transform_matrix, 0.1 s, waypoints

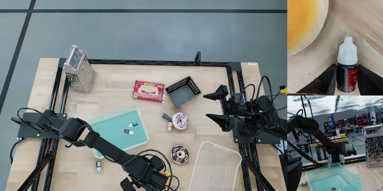R 32 -225 233, 3 98 18, 99 0 -15, 80. L -223 18 14, -6 -9 -99, -62 78 -3, 19. Camera -292 20 1024, 42 1 -91, 2 -100 0
right matrix: 0.144 0.989 0.031 0.032 -0.181 -0.004 0.983 -0.225 0.973 -0.147 0.179 0.233; gripper: 0.080
left matrix: -0.783 -0.619 -0.064 -0.223 -0.613 0.785 -0.088 0.018 0.105 -0.030 -0.994 0.014; gripper: 0.019

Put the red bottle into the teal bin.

right matrix: 0.145 0.989 0.031 0.032 -0.181 -0.004 0.984 -0.225 0.973 -0.148 0.178 0.232
left matrix: -0.783 -0.619 -0.064 -0.223 -0.614 0.785 -0.081 0.018 0.100 -0.024 -0.995 0.027; gripper: 0.000
